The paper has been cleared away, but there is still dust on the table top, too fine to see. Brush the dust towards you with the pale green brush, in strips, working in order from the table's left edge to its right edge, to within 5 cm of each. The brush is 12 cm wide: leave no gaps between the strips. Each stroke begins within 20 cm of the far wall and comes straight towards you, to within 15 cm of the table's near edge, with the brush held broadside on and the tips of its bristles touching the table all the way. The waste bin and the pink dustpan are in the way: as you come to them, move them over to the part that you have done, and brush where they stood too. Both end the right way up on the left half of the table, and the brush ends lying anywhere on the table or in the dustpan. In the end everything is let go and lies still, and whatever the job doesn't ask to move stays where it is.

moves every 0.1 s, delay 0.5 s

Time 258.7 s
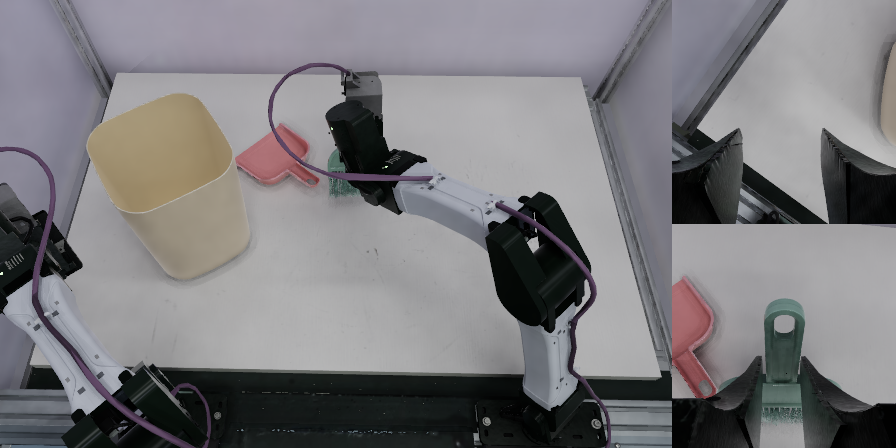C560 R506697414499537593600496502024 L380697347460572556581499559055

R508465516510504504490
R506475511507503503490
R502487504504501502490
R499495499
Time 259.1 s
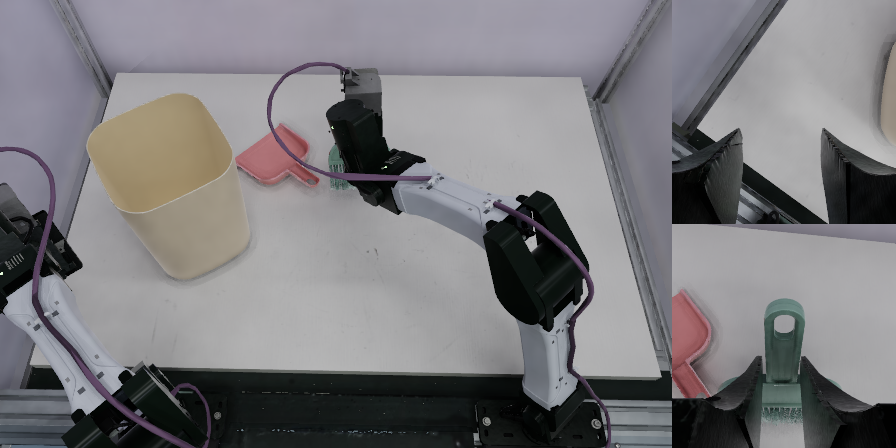C560 R506695416501533594600495501024 L380697347460572556581499559055

R498498498
R499499498
R499500498
R499500498
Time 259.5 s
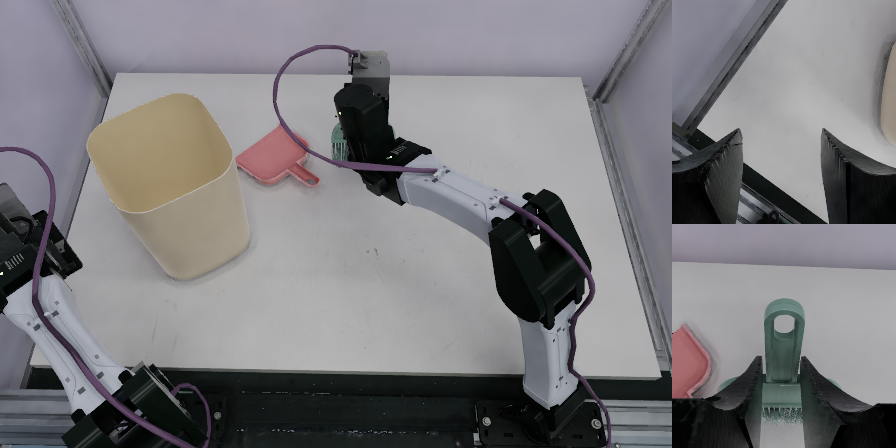C560 R509687421504525597600498497024 L380697347460572556581499559055

R499499498
R499499498
R499500498
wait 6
R503491510500500501490
R504483521501500502490
R503481541502500503490
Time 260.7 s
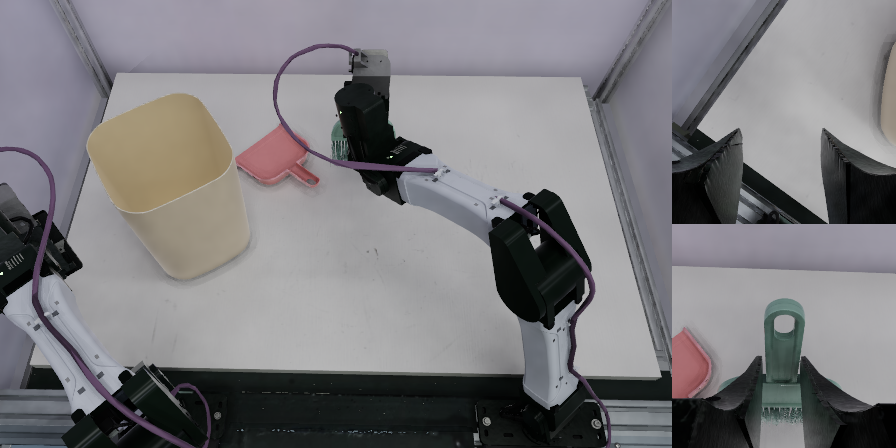C560 R509686421504524597600499497024 L380697347460572556581499559055

R504485561502500502490
R502506572502500499490
R500530573500499495490
R498541563498498493490
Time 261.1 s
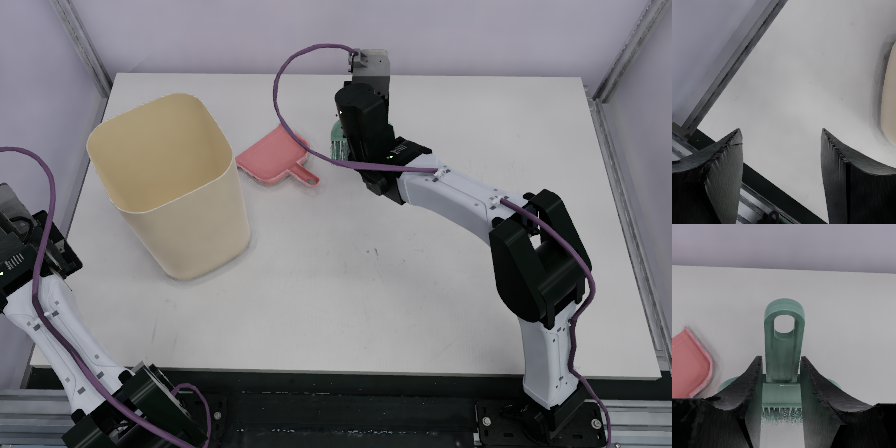C560 R508685421503525597600499498024 L380697347460572556581499559055

R496536554500498493490
R495529541500498494490
R496525532501498495490
R497531519500499496490
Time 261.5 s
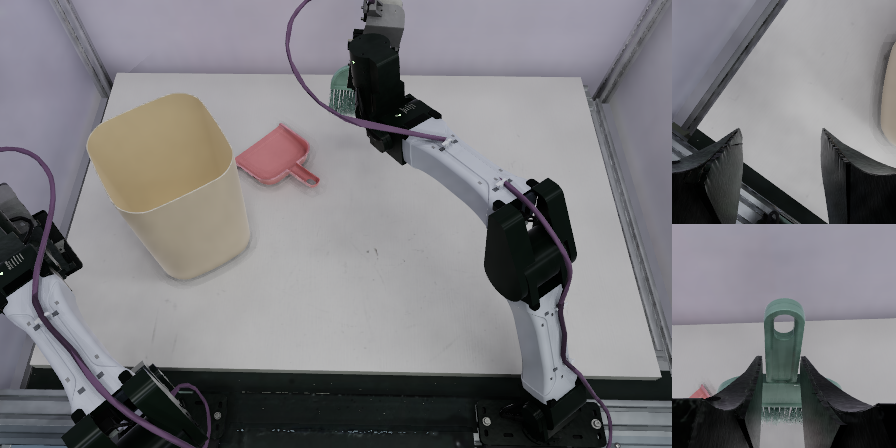C560 R511671439504514599600508495024 L380697347460572556581499559055

R498540511498499496490
R499549504496499496490
R498556501496499497490
R499558493493500496490
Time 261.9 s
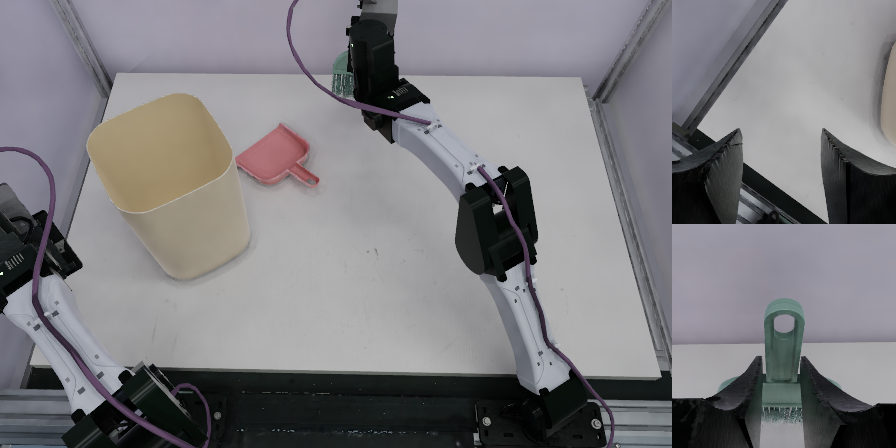C560 R511678455503512599600505496024 L380697347460572556581499559055

R499549486493500496490
R499529476494500498490
R499510469496501501490
R496488459499501503490
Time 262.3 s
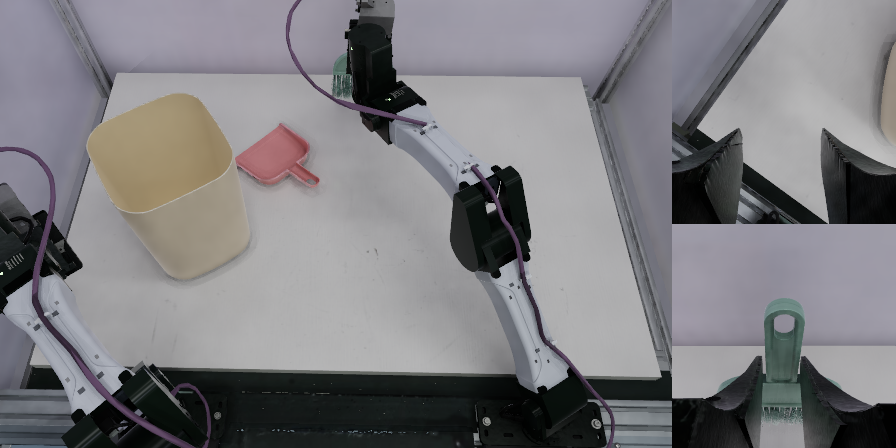C560 R511684457503513599600503496024 L380697347460572556581499559055

R492484451499501504490
R491489441501501503490
R492496436502502503490
R496503430502503502490
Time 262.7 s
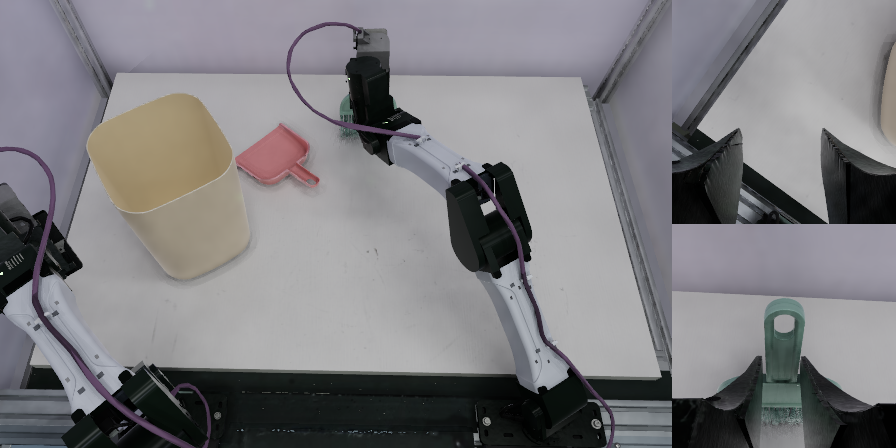C560 R513704452504526597600496497024 L380697347460572556581499559055

R497506429502504501490
R499507428503505501490
R500506428503505500490
R502511426502505499490
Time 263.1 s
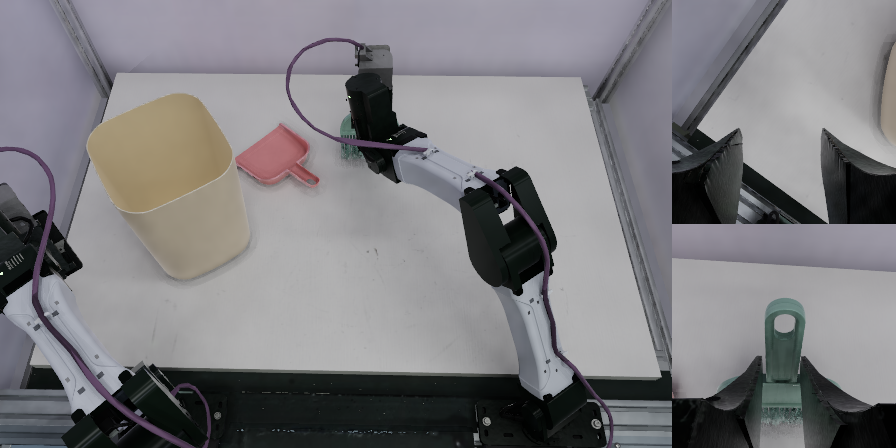C560 R513703436503530595600496498024 L380697347460572556581499559055

R503515426500505497490
R506517424499505496490
R507518423498505495490
R511520423497504493490
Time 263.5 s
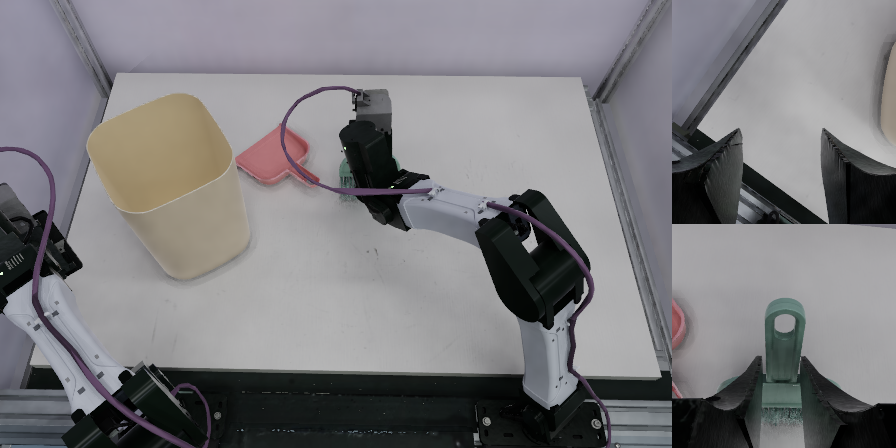C560 R511705412503532595600494499024 L380697347460572556581499559055

R513521424496504491490
R515522429496504491490
R517523432496504490490
R516522440496503490490
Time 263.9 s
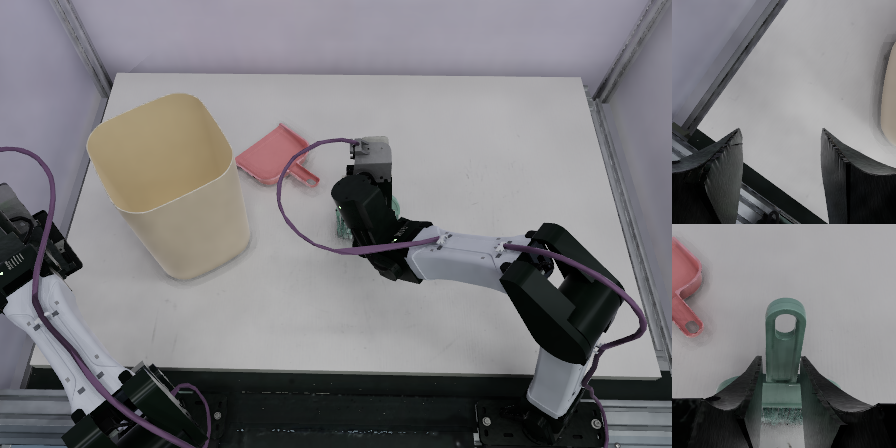C560 R509705389502529596600495499024 L380697347460572556581499559055

R516521445496502489490
R516509462499504490490
R515497475502505492490
R509471488504506496490
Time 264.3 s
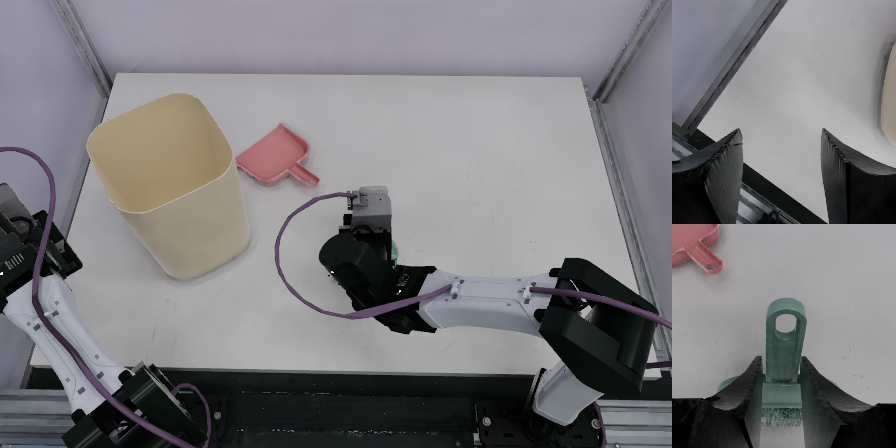C560 R507705367500530595600496502024 L380697347460572556581499559055

R502446496508507501490
R501448500508506502490
R504465501507505500490
R510492500504504494490
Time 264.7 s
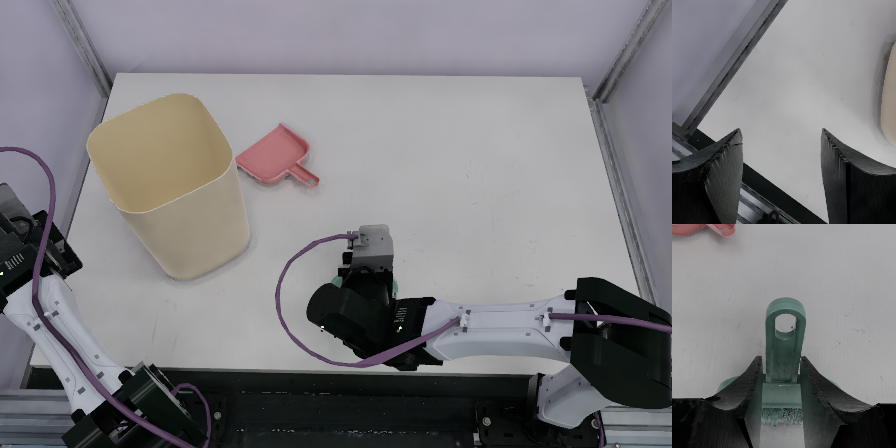C560 R506705352498531595600497503024 L380697347460572556581499559055

R510505499503504491490
R508506499503503491490
R507506499503503492490
R505506499502503493490
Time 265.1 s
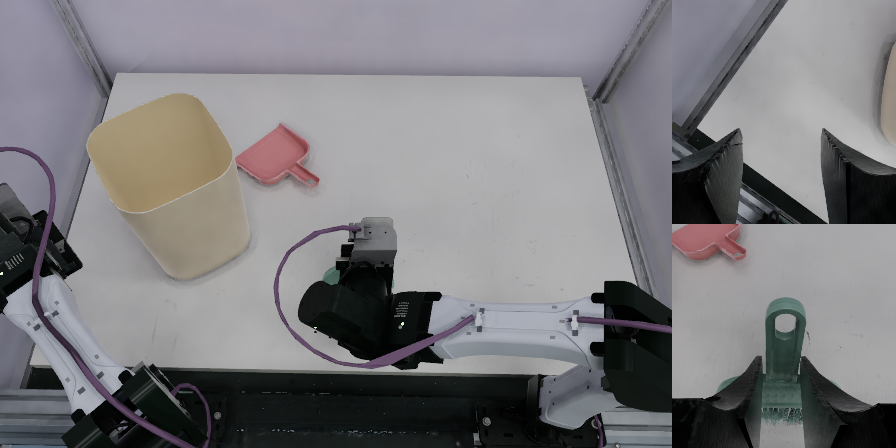C560 R504692350499528596600505500024 L380697347460572556581499559055

R503506500501502494490
R502505500501501496490
R499499501
R498496500
